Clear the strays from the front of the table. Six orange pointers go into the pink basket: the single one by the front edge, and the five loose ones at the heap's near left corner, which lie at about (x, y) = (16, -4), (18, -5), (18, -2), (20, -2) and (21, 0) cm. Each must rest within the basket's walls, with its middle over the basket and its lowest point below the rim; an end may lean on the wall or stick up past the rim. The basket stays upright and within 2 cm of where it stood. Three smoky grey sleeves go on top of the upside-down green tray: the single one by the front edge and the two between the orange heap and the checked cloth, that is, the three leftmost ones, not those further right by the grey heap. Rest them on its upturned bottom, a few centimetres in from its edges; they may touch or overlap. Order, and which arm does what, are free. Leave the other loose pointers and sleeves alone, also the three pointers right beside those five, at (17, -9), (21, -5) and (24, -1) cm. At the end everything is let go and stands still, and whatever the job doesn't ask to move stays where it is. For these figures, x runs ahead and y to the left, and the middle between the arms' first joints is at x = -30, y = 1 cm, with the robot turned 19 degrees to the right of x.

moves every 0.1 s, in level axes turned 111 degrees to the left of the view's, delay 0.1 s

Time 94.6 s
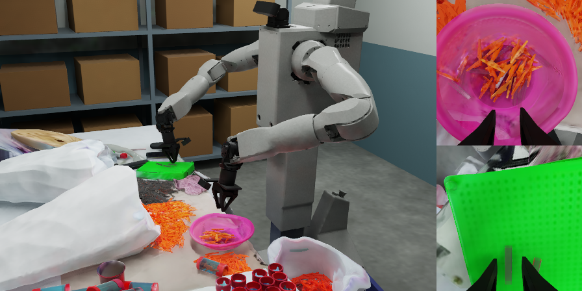C566 R592674324487598483427502568023e658586249 L434659323495598521598500520024e363568242

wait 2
R500494498
R500487497
R501474494
R506465492
R508465494
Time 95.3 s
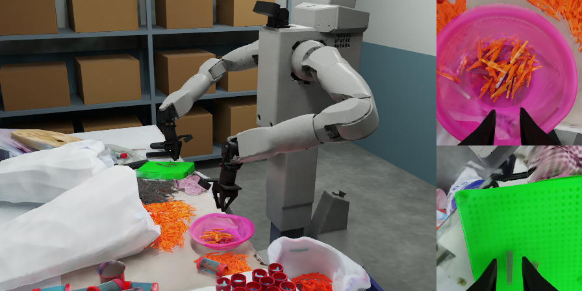C566 R590667321485597482427501568023e660584247 L434659323495598521598500520024e363568242

R507469496
R504480496
R502487497
R502494499
R501498500
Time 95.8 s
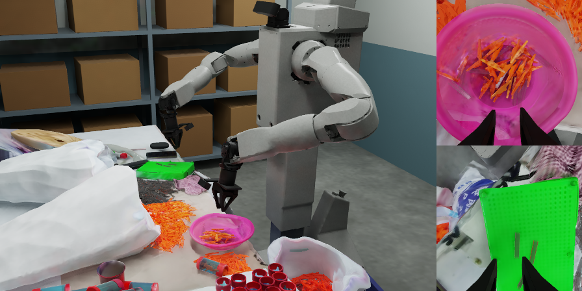C566 R593657320486598484427501568023e663578244 L434659323495598521598500520024e363568242

hold
hold
hold
hold
hold
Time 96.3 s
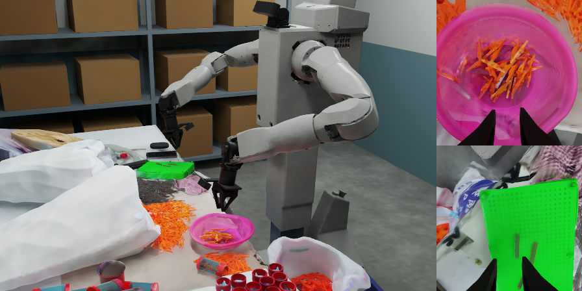C566 R593657320486598484427501568023e663578244 L434659323495598521598500520024e363568242

hold
hold
hold
hold
hold
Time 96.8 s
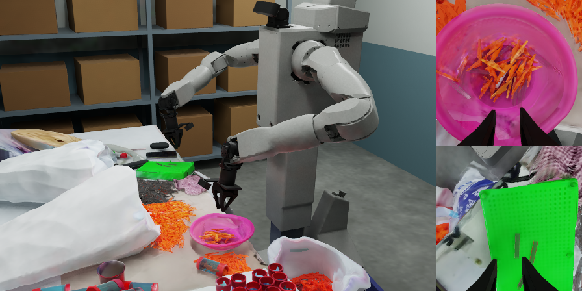C566 R593657320486598484427501568023e663578244 L434659323495598521598500520024e363568242

hold
hold
hold
hold
hold
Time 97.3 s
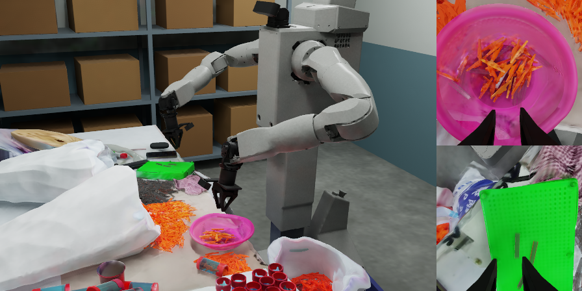C566 R593657320486598484427501568023e663578244 L434659323495598521598500520024e363568242

done
